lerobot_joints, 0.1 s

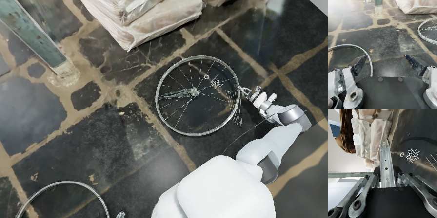R joints -53 24 -58 40 163 -14 -73, 364 -642 212, 96 17 -24, -18 -29 -94, 30. L joints 145 -69 -64 -121 -33 -6 23, 171 389 295, 80 -14 -58, -16 -99 2, 101. Camera 133 76 1453, 27 -17 -95, -54 -84 0
{"right_j1.pos": -52.5, "right_j2.pos": 24.4, "right_j3.pos": -58.1, "right_j4.pos": 39.8, "right_j5.pos": 163.4, "right_j6.pos": -14.0, "right_j7.pos": -73.0, "right_grip.pos": 29, "left_j1.pos": 145.0, "left_j2.pos": -69.5, "left_j3.pos": -64.2, "left_j4.pos": -120.5, "left_j5.pos": -33.3, "left_j6.pos": -6.4, "left_j7.pos": 23.3, "left_grip.pos": 100}

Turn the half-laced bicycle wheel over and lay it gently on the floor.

{"right_j1.pos": -58.7, "right_j2.pos": 26.2, "right_j3.pos": -47.8, "right_j4.pos": 42.3, "right_j5.pos": 159.5, "right_j6.pos": -11.5, "right_j7.pos": -70.0, "right_grip.pos": 0, "left_j1.pos": 145.0, "left_j2.pos": -69.5, "left_j3.pos": -64.2, "left_j4.pos": -120.5, "left_j5.pos": -33.3, "left_j6.pos": -6.4, "left_j7.pos": 23.3, "left_grip.pos": 100}
